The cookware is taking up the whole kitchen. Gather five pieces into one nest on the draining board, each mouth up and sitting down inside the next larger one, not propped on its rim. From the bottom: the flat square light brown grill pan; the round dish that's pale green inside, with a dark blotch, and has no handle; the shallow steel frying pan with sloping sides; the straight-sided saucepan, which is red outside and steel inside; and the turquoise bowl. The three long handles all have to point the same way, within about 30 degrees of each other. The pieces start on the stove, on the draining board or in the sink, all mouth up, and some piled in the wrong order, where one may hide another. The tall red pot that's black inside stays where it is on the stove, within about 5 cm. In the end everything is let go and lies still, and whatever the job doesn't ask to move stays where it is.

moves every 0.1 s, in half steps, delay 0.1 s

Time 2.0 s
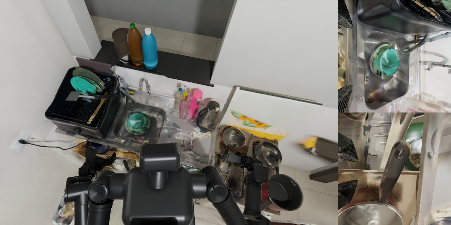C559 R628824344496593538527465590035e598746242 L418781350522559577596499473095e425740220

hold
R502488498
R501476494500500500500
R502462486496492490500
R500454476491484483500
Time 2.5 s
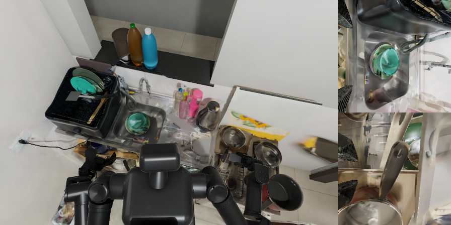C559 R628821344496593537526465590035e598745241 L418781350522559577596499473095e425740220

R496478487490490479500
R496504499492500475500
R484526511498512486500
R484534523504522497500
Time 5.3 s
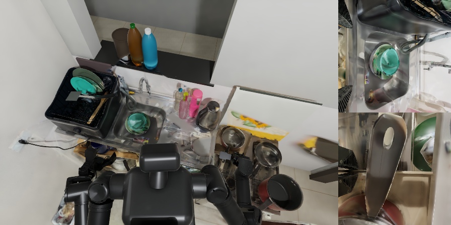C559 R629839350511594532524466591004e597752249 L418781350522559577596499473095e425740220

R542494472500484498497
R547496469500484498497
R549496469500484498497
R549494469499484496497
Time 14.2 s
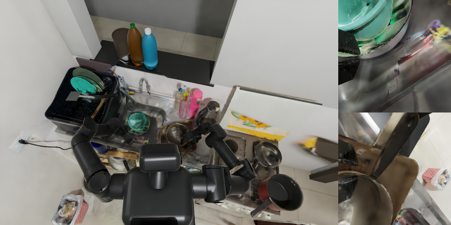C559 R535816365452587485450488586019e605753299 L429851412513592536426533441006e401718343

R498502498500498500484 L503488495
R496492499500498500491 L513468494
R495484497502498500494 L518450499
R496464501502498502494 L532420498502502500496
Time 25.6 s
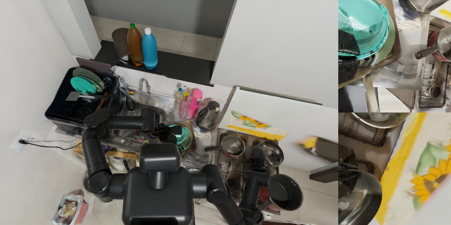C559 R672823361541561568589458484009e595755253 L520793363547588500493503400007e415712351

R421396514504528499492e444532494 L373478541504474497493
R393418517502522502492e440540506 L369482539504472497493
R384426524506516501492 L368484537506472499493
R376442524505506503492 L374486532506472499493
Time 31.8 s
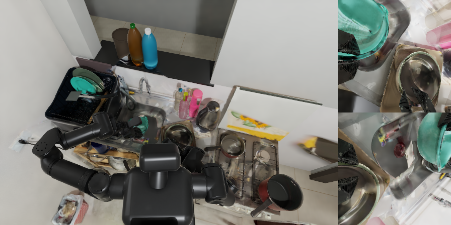C559 R512803369471572563572473564024e587765282 L466787376544587525537508407007e375705318

R657512529469458475500
R670500531471462475500
R673494522471466475500e619316550
R670496509473472474500
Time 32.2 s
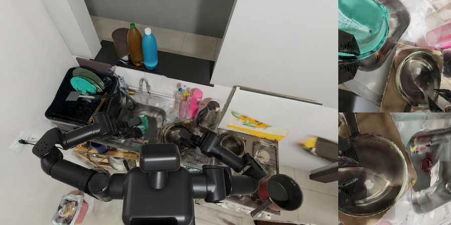C559 R538805371465587533545485588028e615740297 L466787376544587525537508407007e375705318

R669496503475478474500
R660502488475484476506
R655506483478490478506
R651504469482498477507
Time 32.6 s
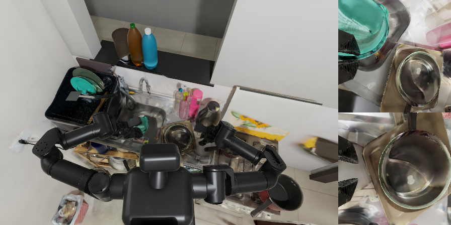C559 R569805370475596511528496596030e626716298 L466787376544587525537508407007e375705318

R648500462484504476500
R643492448488512478500
R639490439494520479500
R630494430498526478500
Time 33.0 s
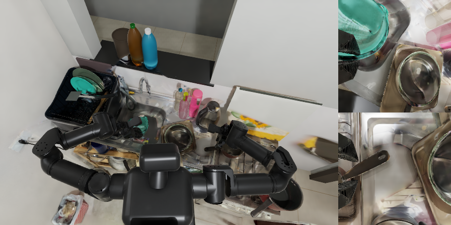C559 R596804363490599504531499595035e629702292 L466787376544587525537508407007e375705318

R617502427500532478500
R585528440501528484500
R561550455502522487500e499486496
R530548472499512494500
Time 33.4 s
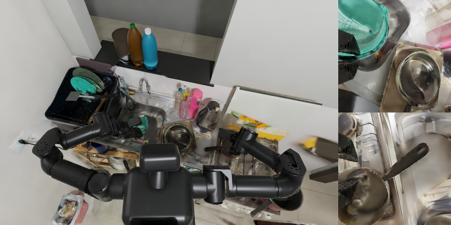C559 R616806353503600508548491587035e630690286 L466787376544587525537508407007e375705318

R513538481
R503522495
R501510496
R501504494
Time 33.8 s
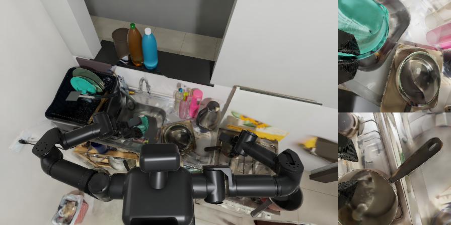C559 R618812351505600508551491586035e630691287 L466787376544587525537508407007e375705318

R501504494
R501504494
R501504496
hold
hold
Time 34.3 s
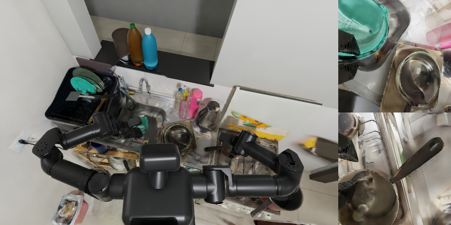C559 R619812351505600507551491586035e630692287 L466787376544587525537508407007e375705318

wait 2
R500512500
R500526500502502502500
R498544500
R500556500502502502500
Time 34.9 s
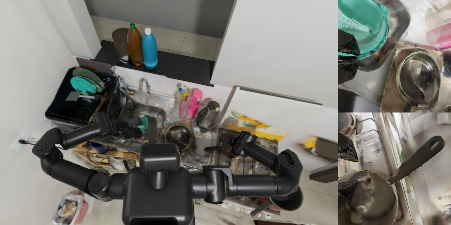C559 R619816351505600508551491585035e630694288 L466787376544587525537508407007e375705318

R498554502
R502548500
R501538504500500500483
R500530502500500500483
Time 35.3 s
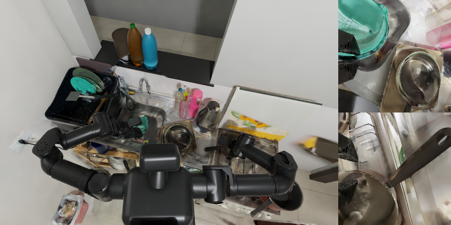C559 R619826351504600509552490585034e630701289 L466787376544587525537508407007e375705318

R500518502500500500481
R500512502500500500488
R500506502500498500481
R500502500500498500485
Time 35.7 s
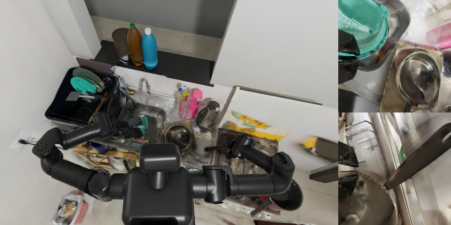C559 R619829352504600509552490585013e630704290 L466787376544587525537508407007e375705318

R502494500500500500491
R502486500500500500495
R502464500500498498495
R503444504502498498495
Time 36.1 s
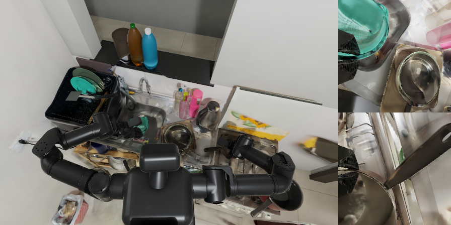C559 R618829350503600508551492585006e630702289 L466787376544587525537508407007e375705318

R490424500504482497495
R476414492503468495495
R439416488504452497495
R419420492504440497495
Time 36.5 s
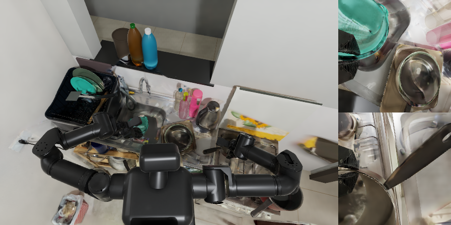C559 R612815347502600508537492593006e630691287 L466787376544587525537508407007e375705318

R401428501504438499495
R398436508502442498495
R390444521502446500495
R386450532504448501495e503530528
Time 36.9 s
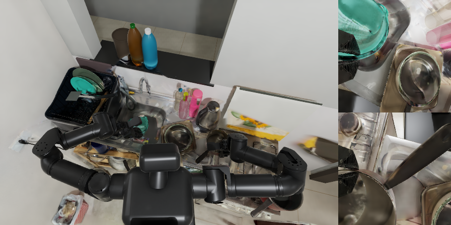C559 R593802347500600508495492600006e629685287 L466787376544587525537508407007e375705318

R383458539504452501495e508572531
R383464539502456502495
R382474543503464504495
R377478550503466508495
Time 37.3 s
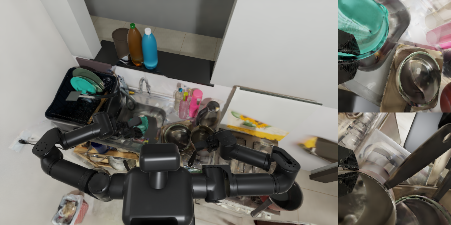C559 R572794353500600507461493592006e628702292 L466787376544587525537508407007e375705318

R370484555504470510495
R373484565507470507495
R395500559507476507495
R417514549505482505495e453538565
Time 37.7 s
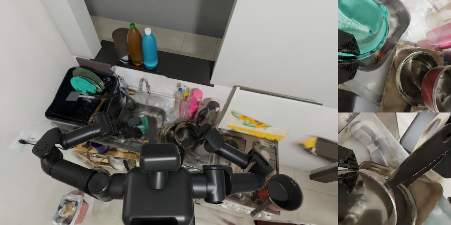C559 R550793361495600507443492581006e618734301 L466787376544587525537508407007e375705318

R456520528502490502495e477508543
R479516520504494501495
R496508511
R497500507
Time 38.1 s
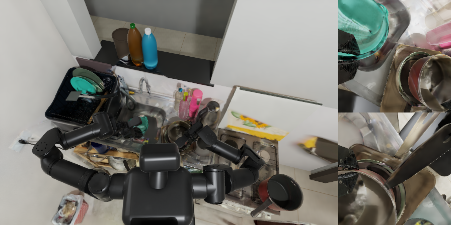C559 R542798365493600507437490577006e613738308 L466787376544587525537508407007e375705318

R499494506
R499494506
R499494506
R499494506
R499496506
R499496506
R501496504
hold
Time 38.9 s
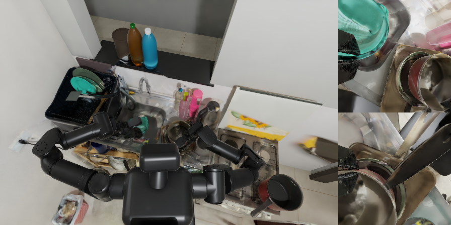C559 R541798366493599508437490577006e613739308 L466787376544587525537508407007e375705318

hold
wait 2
R500512498496500501495
R499526494494500503495
R499540492493502505495
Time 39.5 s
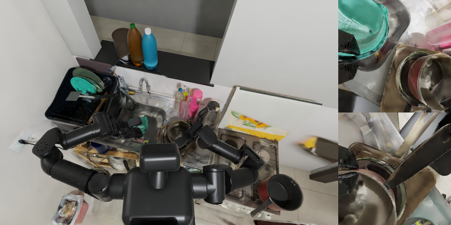C559 R541799366492599507437490577006e613739308 L466787376544587525537508407007e375705318

R500550488489502506495
R502548489492500501495e502496502
R501540494e501496504
R503526495
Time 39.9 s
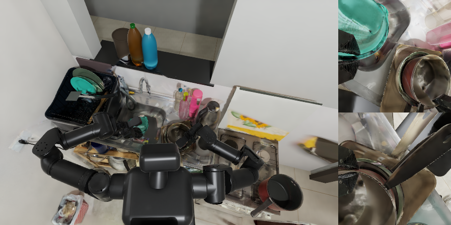C559 R541807365489599503437491577006e613739307 L466787376544587525537508407007e375705318

R504518497
R501510496
R499508496
R499506496498500500517 L502494500502502500493
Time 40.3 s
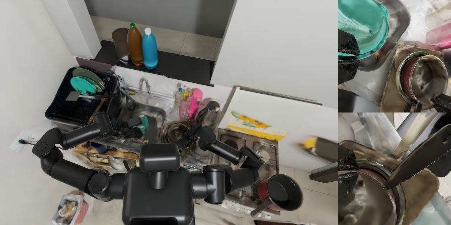C559 R541809365490599503438491578006e613739308 L466787376544587525537508407007e375705318

R499506496498500500517 L504486501
R499498494498500500515 L520476500504510499493
R501490494498502500507 L535472500506516499493
R503466493e511476506 L566470496508528501493
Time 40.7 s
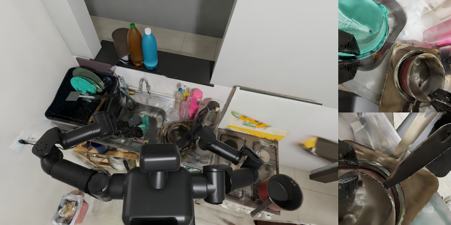C559 R541809365489599503437491577020e613738308 L468784376545586524533509406007e376705319

R509450494e516468509 L588470493510536500493
R524448496499502496511 L611472483512540500493
R535456494499504494511 L620478477514540500493
R573456487498512486523 L624488468512540500493
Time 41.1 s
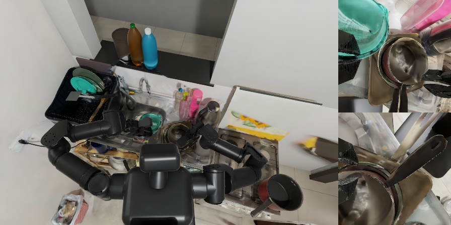C559 R543799364490599502437492578026e616733308 L487779375550584520509517402007e384704330

R604454480496516478518 L624494466510538500493
R628452479497518472527 L620502465508534501493
R640454477497518470519 L617504463508530501493
R643456479496518468527 L600510466506524501493
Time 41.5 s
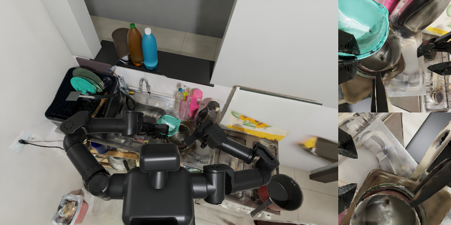C559 R563790360505600500444503583052e623722303 L512778368554583512484525404007e400704344

R641460479498520468519 L580516472504520501493
R615468484499516474525 L549520481502512502493
R597474483498512478518 L528520487500506500493
R565486487499508484520 L511512496
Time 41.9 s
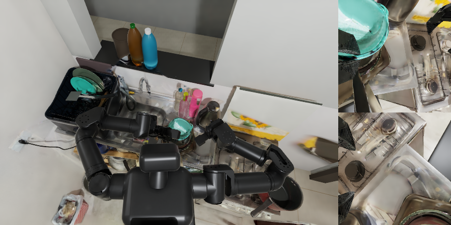C559 R587782357524597499455513588078e628708296 L526780363555583508472528408007e412706351

R543492490498506490513 L504506497
R519498493497504496508
R509502494
R503502495
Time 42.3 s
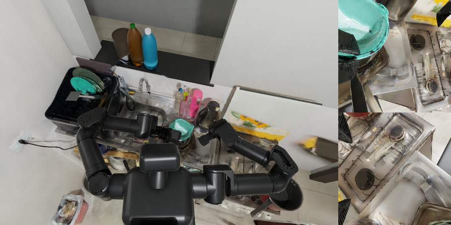C559 R594780356530595498458515590095e629703293 L527781362555583508472528408007e413706352

R504502497
R504502497
R503502495
R504502497
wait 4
L496504503500508500493
L491510506498516500493
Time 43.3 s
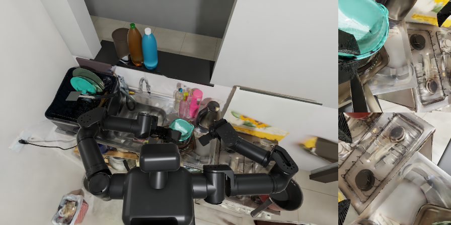C559 R595780356530595497459516590095e629703293 L527781362556583507471527408007e413706352

L480518516496530503493
L475524519494540503493
L473536521497534505493
L477544520497524505493
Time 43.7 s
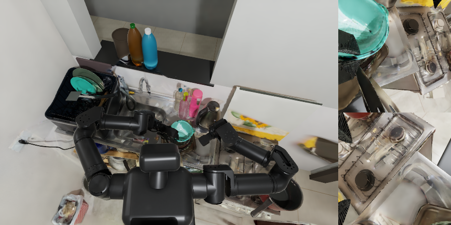C559 R595781356530595497459516590095e629703293 L524785363555583491450524417007e411705351

L489554508498514502493
L495564505
L499558494
L499546496
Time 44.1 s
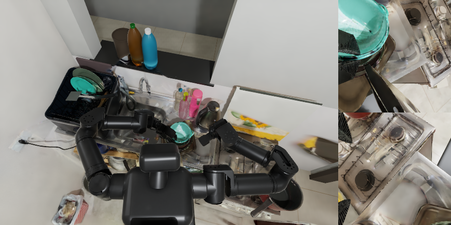C559 R595781356530595497459516590095e629703293 L522796366553584486443523421007e412708351

L500530498
L500520500
L500508500
hold
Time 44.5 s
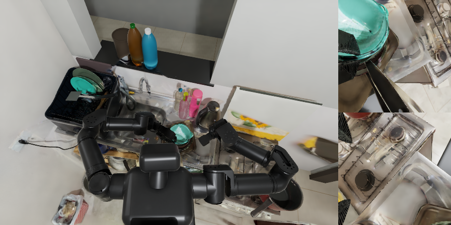C559 R595781356530595497459516590095e629703293 L522801365553584486443523421007e413712351

L500502500500500500515
L500502500500500500515
L496492501500500500513
L494484501500500500506
